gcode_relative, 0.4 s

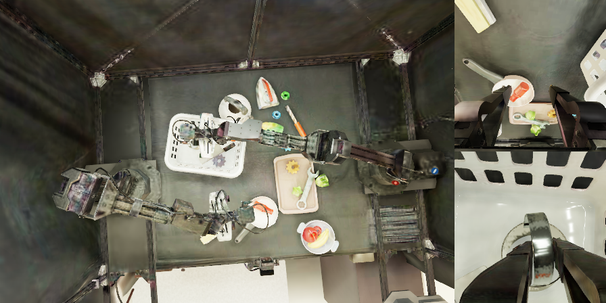R 154 234 75, 5 60 -80, 100 -8 0, 11. L -101 123 128, 8 -35 -93, 99 11 4, 52. Camera -2 121 1172, 9 -1 -100, -8 -100 0

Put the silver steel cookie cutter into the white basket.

T1 G91 G1 X0.4 Y0.3 Z-0.2 A0.1 B-0.1 C0.0 S34.4
